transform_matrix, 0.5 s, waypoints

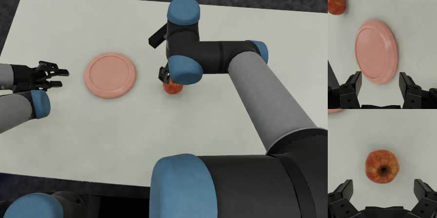R 470 -76 130, 0 0 -100, 77 -63 0, 85. L 427 308 115, 37 -65 -67, -33 58 -75, 52. Camera 41 -49 890, 36 1 -93, 6 -100 2
right matrix: 0.634 0.773 -0.001 0.470 0.773 -0.634 0.003 -0.076 0.001 -0.002 -1.000 0.130; gripper: 0.085
left matrix: -0.866 -0.334 0.372 0.427 -0.500 0.576 -0.647 0.308 0.002 -0.746 -0.666 0.115; gripper: 0.052

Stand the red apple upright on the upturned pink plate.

right matrix: 0.635 0.773 -0.002 0.472 0.773 -0.635 0.002 -0.071 0.001 -0.003 -1.000 0.076
left matrix: -0.866 -0.334 0.372 0.427 -0.500 0.577 -0.646 0.309 0.001 -0.745 -0.667 0.115
